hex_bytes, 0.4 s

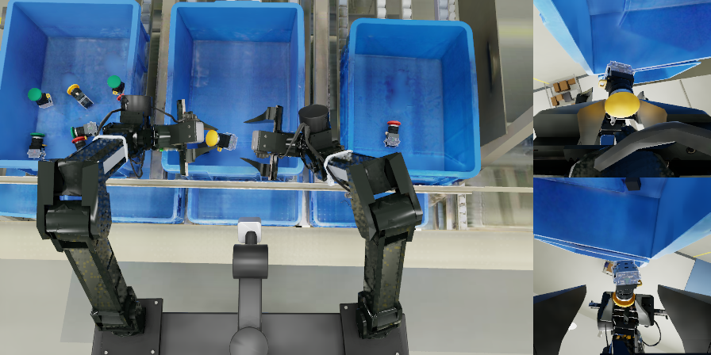R -46 905 414, -91 35 24, -10 37 -92, 83. L -122 885 412, 88 44 19, -5 -32 95, 38. Camera 851, 0 94 33, 100 0 0

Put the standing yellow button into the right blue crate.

7FA8008048008008000077FC805800800800800FFF
